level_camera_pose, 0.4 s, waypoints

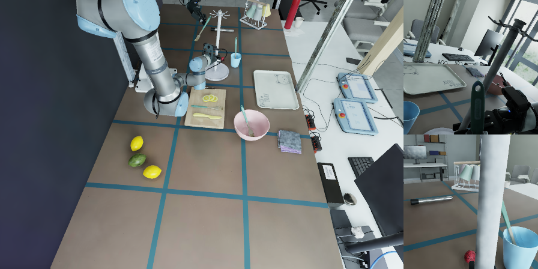R 113 877 1285, 47 36 81, 86 0 -50, 19. L 24 719 1420, 53 33 -78, -68 -39 -62, 13. Camera 1005, 0 82 57, 100 -1 0
R528719571547536581586500450019 L506680605553533422432461438013

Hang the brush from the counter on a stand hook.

R528719571547536581586500450000 L511667592561508421421499439000
